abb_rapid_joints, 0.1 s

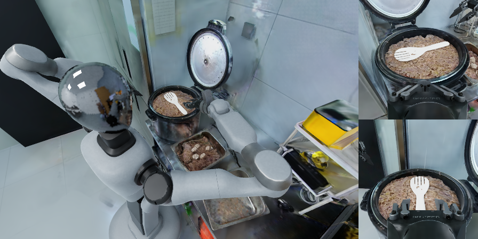R joints -135 -47 102 106 95 -21 -17, 485 84 378, 24 85 -47, 96 -27 0, 56. L joints 45 59 27 -120 -101 -11 48, 346 376 353, 62 -49 -61, -63 -78 0, 0. Camera -105 -402 1019, 50 47 -73, 68 -73 0
T_ROB_R: MoveAbsJ [-135.4,-46.6,102.5,106.4,94.8,-20.5,-17.3], vmax, fine, tool0;
T_ROB_R: g_MoveTo 55.6;
T_ROB_L: MoveAbsJ [45.2,59.4,27.3,-120.1,-100.8,-11.4,48.5], vmax, fine, tool0;
T_ROB_L: g_MoveTo 0.0;

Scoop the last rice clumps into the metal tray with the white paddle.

Stop;
